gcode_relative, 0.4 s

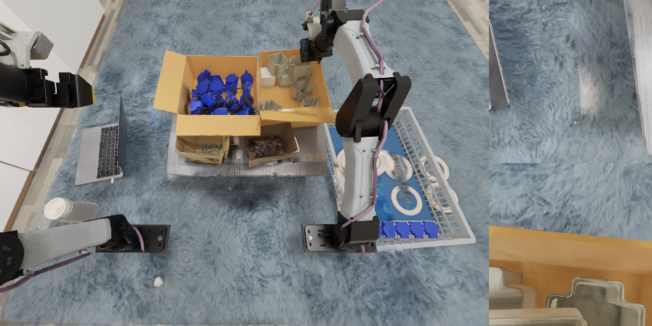R 624 -257 117, 57 11 -81, 21 -98 1, 4. L 278 352 300, 47 -2 -88, -2 -100 2, 94. Camera -7 -36 618, 38 1 -93, 0 -100 -1

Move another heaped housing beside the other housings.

T1 G91 G1 X-0.6 Y0.1 Z0.4 A0.0 B0.0 C0.0 S0.0
